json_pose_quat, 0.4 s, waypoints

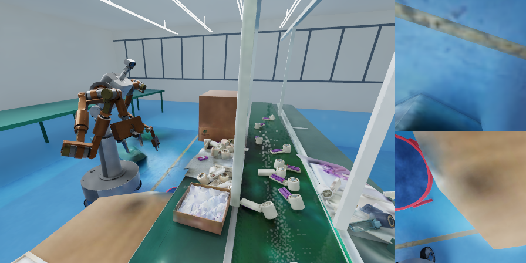R 572 -707 232, 24 -13 -96, -49 -87 0, 84. L 383 466 -339, 22 0 -98, 3 -100 0, 84. Base. Head 0 31. Camera 902 -1514 614, 0 94 -34, 100 0 0
{"right": {"position": [0.572, -0.707, 0.232], "rotation": [0.034, 0.959, -0.248, 0.134], "gripper": 0.084}, "left": {"position": [0.383, 0.466, -0.339], "rotation": [0.001, 0.994, 0.013, 0.111], "gripper": 0.084}, "base": [0.000, 0.000, 0.000], "head": [0.000, 0.548]}

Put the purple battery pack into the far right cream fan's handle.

{"right": {"rotation": [0.034, 0.959, -0.249, 0.134]}, "base": [0.020, -0.005, 0.031]}
